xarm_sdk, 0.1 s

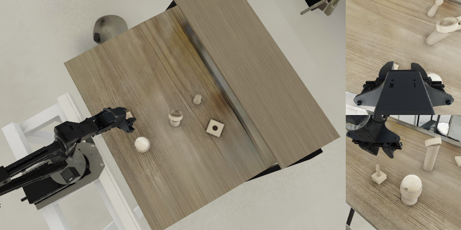R 217 36 106, 48 7 -88, 34 -93 12, 33. Camera 265 -151 930, 9 16 -98, 88 -48 0
arm.set_servo_cartesian([216.6, 36.0, 106.4, 172.5, -28.0, 23.4])
arm.set_gripper_position(506)

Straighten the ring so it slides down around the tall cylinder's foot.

arm.set_servo_cartesian([256.6, 7.7, 108.3, 167.5, -21.4, 31.7])
arm.set_gripper_position(709)
